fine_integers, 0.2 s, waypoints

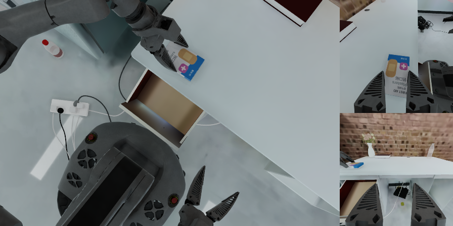R 343 -269 40, 94 -2 -35, -2 -100 0, 119. L 594 75 35, 12 -54 -83, -98 -21 0, 83. Camera 342 -71 890, 10 7 -99, 60 -80 0
34304,-26914,4027,25720,-282,17871,11921,59445,7532,3454,21060,-16994,6354,8279

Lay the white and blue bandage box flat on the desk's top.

34304,-26914,4027,25720,-282,17871,11931,59453,7521,3472,21085,-16962,6385,7842
